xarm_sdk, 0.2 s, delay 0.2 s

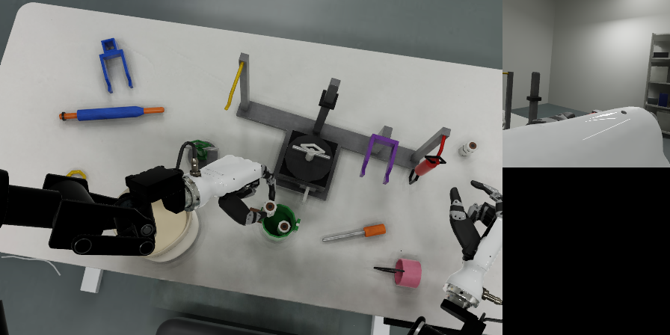R 408 -333 197, 84 49 25, 48 -87 9, 25, tips -42 130 183, -42 176 195, -48 131 147, -67 136 137, -87 143 130. L 334 -28 137, -30 -72 -62, 95 -30 -12, 22, tips 17 112 196, 17 170 199, 28 130 154, 49 134 149, 71 139 144. Camera 182 -23 967, 25 4 -97, 16 -99 0
right.set_servo_cartesian([407.6, -332.8, 196.8, 20.5, -74.6, -170.8])
right.set_gripper_position(226)
right.move_thumb(-41.9, 130.3, 183.4)
right.move_index(-42.3, 175.6, 195.3)
right.move_middle(-47.6, 131.2, 147.2)
right.move_ring(-67.3, 135.6, 137.0)
right.move_little(-87.3, 143.1, 129.5)
left.set_servo_cartesian([333.9, -28.2, 136.9, -169.5, 50.7, 80.7])
left.set_gripper_position(183)
left.move_thumb(17.5, 112.1, 195.5)
left.move_index(16.6, 169.9, 199.2)
left.move_middle(27.7, 129.7, 154.0)
left.move_ring(49.1, 133.5, 148.5)
left.move_little(70.7, 138.8, 144.4)

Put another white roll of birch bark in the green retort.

right.set_servo_cartesian([407.6, -332.9, 196.9, 20.2, -74.7, -170.5])
right.set_gripper_position(288)
right.move_thumb(-41.9, 130.6, 183.3)
right.move_index(-42.4, 174.8, 195.3)
left.set_servo_cartesian([324.2, -39.6, 108.0, -166.6, 53.6, 82.6])
left.set_gripper_position(15)
left.move_thumb(17.5, 111.9, 195.6)
